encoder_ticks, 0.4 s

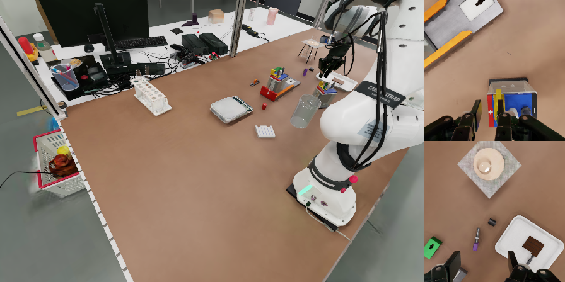R joints 28 2 -10 -112 2 113 67, 534 -347 311, 0 0 -100, -76 -64 0, 66. L joints -43 19 -18 -111 9 129 -35, 322 8 170, 3 1 -100, -49 -87 -2, 26. Camera 4 1103 672, 47 -47 -75, -64 -76 8
2362,2074,1935,777,2068,3333,2813,66,1563,2264,1839,780,2151,3514,1647,26

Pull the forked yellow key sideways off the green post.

2362,2074,1935,777,2068,3333,2813,67,1550,2279,1840,795,2138,3512,1628,26
